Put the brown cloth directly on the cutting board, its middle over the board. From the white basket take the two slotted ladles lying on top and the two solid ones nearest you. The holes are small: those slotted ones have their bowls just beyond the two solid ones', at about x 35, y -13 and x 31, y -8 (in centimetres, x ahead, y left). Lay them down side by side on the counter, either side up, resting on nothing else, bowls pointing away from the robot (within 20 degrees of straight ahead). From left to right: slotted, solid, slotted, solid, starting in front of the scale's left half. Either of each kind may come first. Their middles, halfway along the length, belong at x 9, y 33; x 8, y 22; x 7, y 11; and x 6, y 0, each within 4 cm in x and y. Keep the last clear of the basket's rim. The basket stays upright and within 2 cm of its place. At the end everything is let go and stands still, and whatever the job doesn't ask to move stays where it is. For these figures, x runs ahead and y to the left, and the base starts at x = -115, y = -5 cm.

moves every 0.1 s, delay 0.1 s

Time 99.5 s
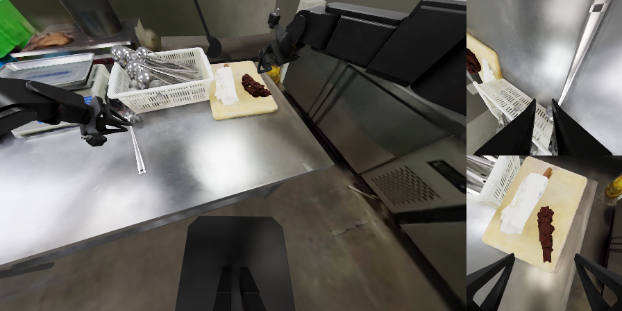C560 R531566388468582547581499559099e595514305 L408582326536584540428552454025e366519240

L520468534511491499500
L521474531509493499500
L518472531509492499500
L515471532509490499500
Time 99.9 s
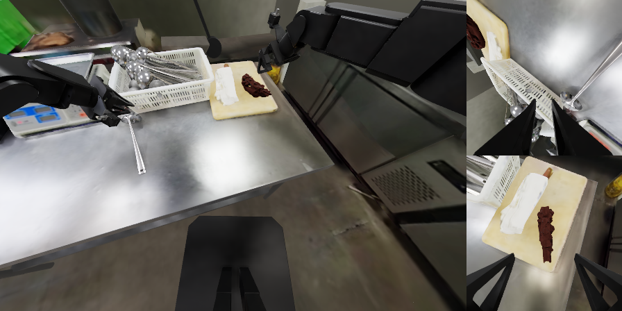C560 R531566388468582547581499559099e595514305 L412574338527579555436557449025e367522246

L515472532509491499500
L514473534510490499500e512520526
L510473535510488499500e514521527
L512476530508491497500
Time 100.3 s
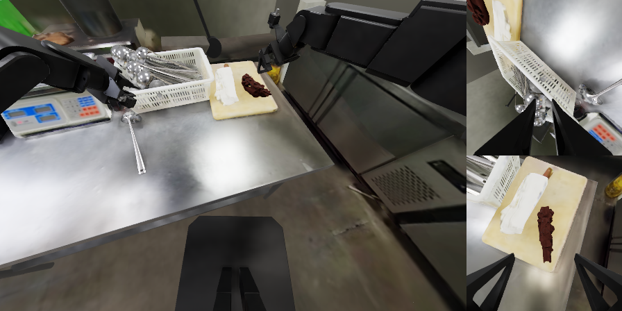C560 R531566388468582547581499559099e595514305 L417564351517572568444563447025e371529255

L511483528507490498500
L507479533509486499500
L509483527507490498500
L512487527506491498500
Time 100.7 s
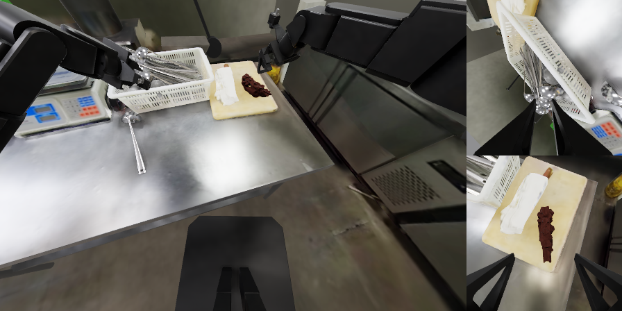C560 R531566388468582547581499559099e595514305 L420559362505564576453569445025e378537266

L504485531506486501500
L508486527505490500500
L512487529503491501500
L503487533502486505500
